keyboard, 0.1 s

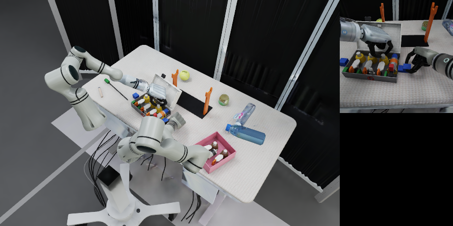R -13 1132 869, -70 56 44, 60 12 79, 27, tips -16 96 110, -32 120 134, -29 87 77, -41 86 60, -60 81 54. L -62 1105 968, -3 92 -40, 100 2 -4, 15, tips 15 96 107, 41 111 136, 36 84 80, 49 85 63, 64 81 53. Camera 1150, 0 77 64, 100 0 0

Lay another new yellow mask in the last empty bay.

R> x27 L> z18 thumb 1 -2 3 index 1 5 2
